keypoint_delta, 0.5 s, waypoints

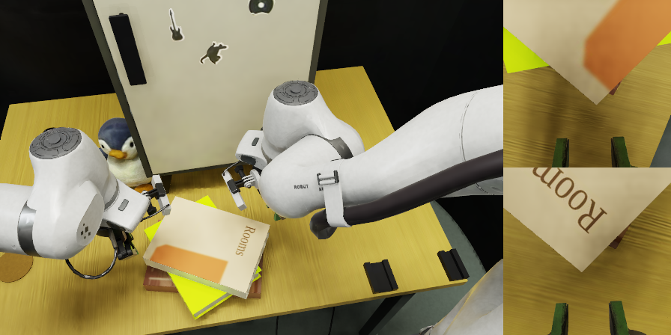R 53 777 456, -4 100 -2, -44 0 90, 32. L -252 773 368, 5 100 2, 43 0 -90, 33. Camera 954, 0 81 59, 100 0 0

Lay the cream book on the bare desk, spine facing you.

R501525497498501503502501495 L503526498501501496497501504
